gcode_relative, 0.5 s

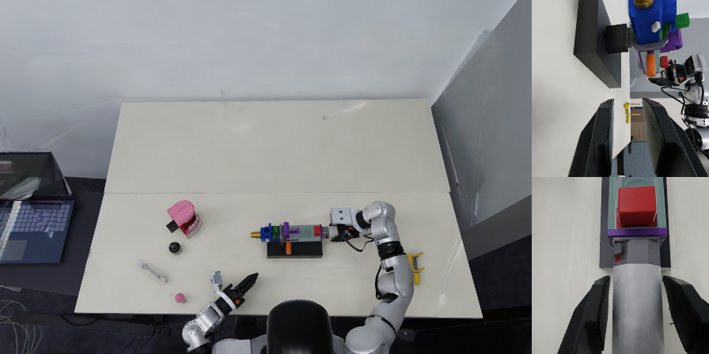R 330 -135 105, -6 62 -78, 100 0 -7, 41. L 211 98 75, 68 -72 -12, -1 -17 99, 21. Camera -9 57 1138, 45 0 -89, -2 -100 -1

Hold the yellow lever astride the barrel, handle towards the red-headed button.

T1 G91 G1 X0.3 Y-0.8 Z-0.4 A-0.1 B0.0 C-0.1 S40.4
T2 G91 G1 X0.0 Y0.0 Z0.0 A0.0 B0.0 C0.0 S20.8
